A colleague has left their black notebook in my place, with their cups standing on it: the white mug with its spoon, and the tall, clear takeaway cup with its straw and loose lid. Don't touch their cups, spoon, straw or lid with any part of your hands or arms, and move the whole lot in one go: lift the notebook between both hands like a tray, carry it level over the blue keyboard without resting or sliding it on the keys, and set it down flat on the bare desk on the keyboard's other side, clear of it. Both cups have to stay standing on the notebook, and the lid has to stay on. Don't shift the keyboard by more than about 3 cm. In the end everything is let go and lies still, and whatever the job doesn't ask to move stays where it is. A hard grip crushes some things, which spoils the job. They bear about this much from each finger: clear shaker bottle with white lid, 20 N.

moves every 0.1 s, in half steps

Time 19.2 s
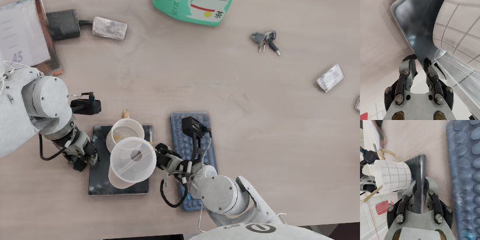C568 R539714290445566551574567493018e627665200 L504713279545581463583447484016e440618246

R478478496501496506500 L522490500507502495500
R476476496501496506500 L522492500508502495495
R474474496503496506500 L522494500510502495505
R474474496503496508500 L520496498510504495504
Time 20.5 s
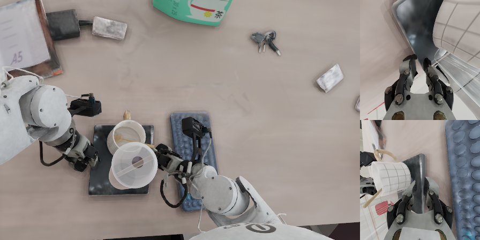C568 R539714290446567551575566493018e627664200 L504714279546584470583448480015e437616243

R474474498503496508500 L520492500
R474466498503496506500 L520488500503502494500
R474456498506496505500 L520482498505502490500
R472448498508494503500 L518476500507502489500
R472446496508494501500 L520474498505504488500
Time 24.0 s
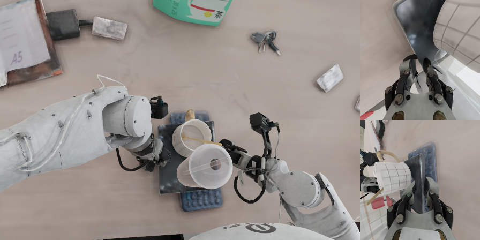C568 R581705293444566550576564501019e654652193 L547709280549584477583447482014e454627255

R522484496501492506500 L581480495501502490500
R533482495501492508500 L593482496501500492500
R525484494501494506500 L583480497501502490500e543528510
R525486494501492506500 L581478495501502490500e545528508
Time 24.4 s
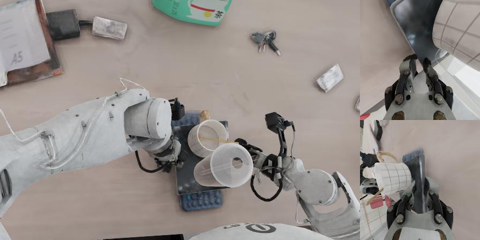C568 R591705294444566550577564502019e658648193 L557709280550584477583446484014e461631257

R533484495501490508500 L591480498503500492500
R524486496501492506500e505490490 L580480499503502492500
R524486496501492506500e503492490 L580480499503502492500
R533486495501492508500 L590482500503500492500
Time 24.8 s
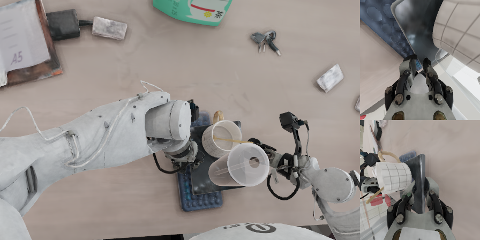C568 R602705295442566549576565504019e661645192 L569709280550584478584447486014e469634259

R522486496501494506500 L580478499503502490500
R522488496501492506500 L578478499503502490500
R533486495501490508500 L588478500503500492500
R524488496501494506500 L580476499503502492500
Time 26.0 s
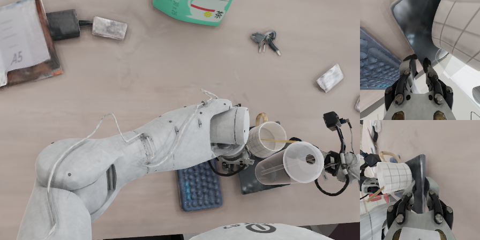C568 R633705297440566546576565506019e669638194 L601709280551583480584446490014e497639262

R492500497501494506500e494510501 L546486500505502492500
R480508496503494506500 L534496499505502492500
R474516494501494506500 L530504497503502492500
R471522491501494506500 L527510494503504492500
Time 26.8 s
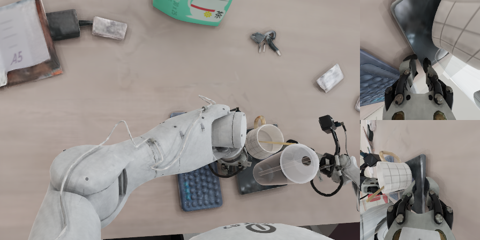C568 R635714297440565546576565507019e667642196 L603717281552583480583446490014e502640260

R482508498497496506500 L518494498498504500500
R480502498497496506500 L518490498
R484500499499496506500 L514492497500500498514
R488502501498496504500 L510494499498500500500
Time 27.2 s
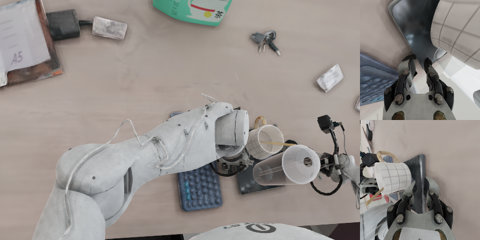C568 R636715298439566544575566505018e667642198 L603717281551584479584447490022e504640260

R490504501 L506496499
R494502501498498502500 L496500500496500504496
R500500500 L490500499498500504495
R504498500 L490500501498498504500
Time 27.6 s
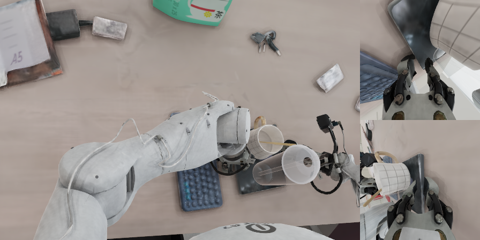C568 R636716298438566543574567505017e667643199 L603716281549584477585448491024e504639260

R504498502 L494500499
R500498504
R498496502
R496496502
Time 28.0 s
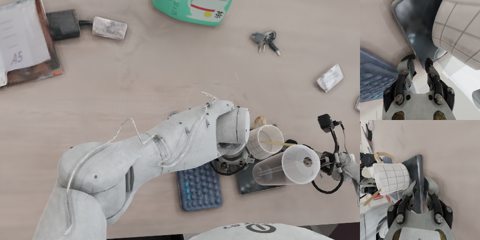C568 R637716298438566543574567505016e667643200 L602716281549584477585448492023e504639261

R496496502
R496496502
R496498500
R496498500
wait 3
R504498500 L494500499
R510496503 L490500499
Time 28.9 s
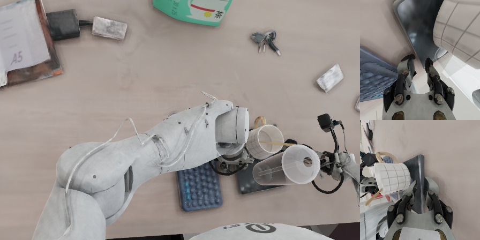C568 R636716298437565543574567506016e668642200 L602716281549584477585448492023e503639261

R520486496 L484486503
R531476489 L480470504
R544456478 L469444511
R555440469 L460424517
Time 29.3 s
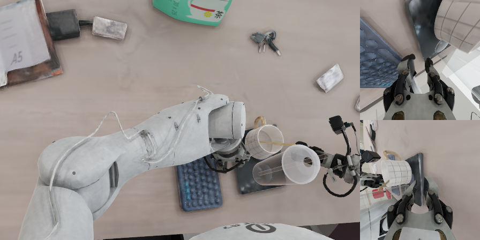C568 R643709295437565543573568505016e670638197 L596709282548584477586449493023e496637263

R569428468500502498540 L450410518502502498540
R573424470498502498540 L444404515502502498540
R566430478500502498540 L451414512502500500540
R556438483500500498540 L459426510502500500540
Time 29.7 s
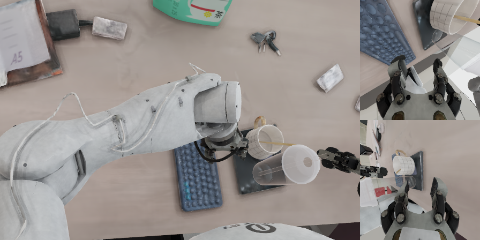C568 R655695290437565543574567505066e673631191 L586692285548584477586449493072e484632266

R531466491500500498540 L480458504502502498540
R514488499500502498540 L494486503502500498540
R502498500500500500532 L500500498500500500525
R502498500500500500518 L500502498500500500512
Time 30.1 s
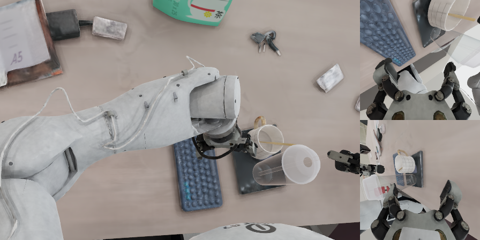C568 R657692289438566543574567505116e673629190 L584688285549584477585448492118e481630267

R502498500500500500507
hold
hold
hold
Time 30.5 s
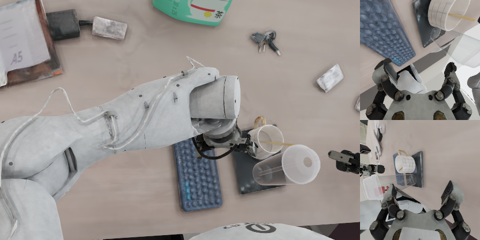C568 R658692289438566543574567505120e673629190 L584688285549584477585448492119e481630267

hold
hold
hold
hold
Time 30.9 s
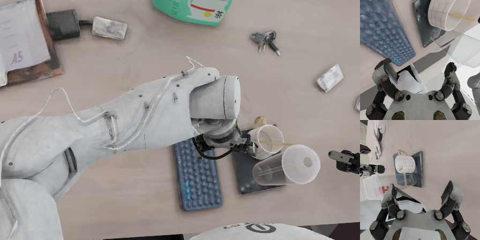C568 R658692289438566543574567505120e673629190 L584688285549584477585448492119e481630267

hold
hold
hold
hold
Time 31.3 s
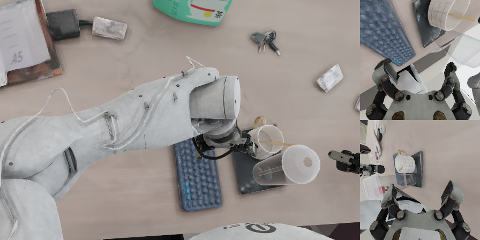C568 R658692289438566543574567505120e673629190 L584688285549584477585448492119e481630267

done
